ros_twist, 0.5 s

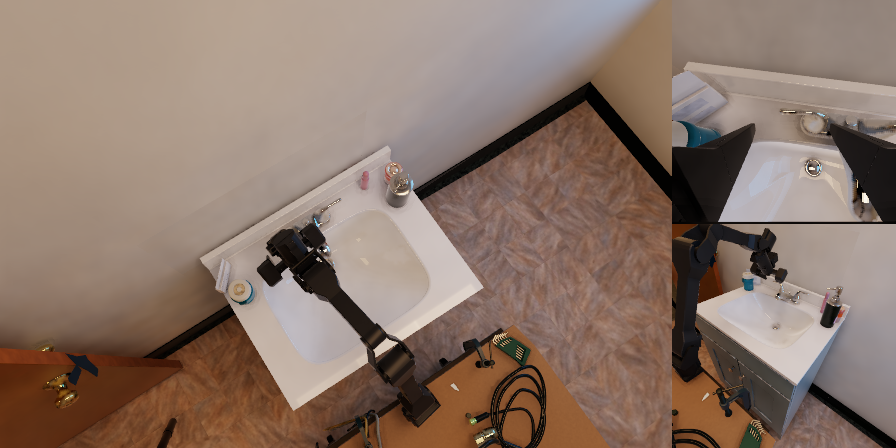R 538 84 91, 63 10 -77, 15 -99 -1, 86. Camera 195 135 1475, 22 -14 -96, -54 -84 0

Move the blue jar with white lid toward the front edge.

twist: {linear: {x: -0.011, y: 0.003, z: 0.033}, angular: {x: 0.00, y: 0.00, z: 0.00}}
gripper: {position: 0.086}
